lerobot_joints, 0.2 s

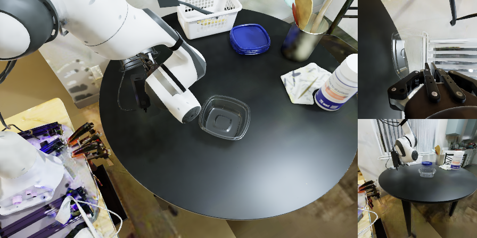R joints -9 29 0 -127 78 95 -64, 486 179 148, 0 99 -16, 4 16 99, 11. Camera 279 -439 780, 25 43 -86, 86 -51 -1
{"j1.pos": -9.0, "j2.pos": 28.7, "j3.pos": 0.2, "j4.pos": -127.2, "j5.pos": 78.1, "j6.pos": 94.9, "j7.pos": -63.6, "grip.pos": 12}

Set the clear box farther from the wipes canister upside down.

{"j1.pos": -10.5, "j2.pos": 34.3, "j3.pos": 0.7, "j4.pos": -123.0, "j5.pos": 78.7, "j6.pos": 91.8, "j7.pos": -66.6, "grip.pos": 0}
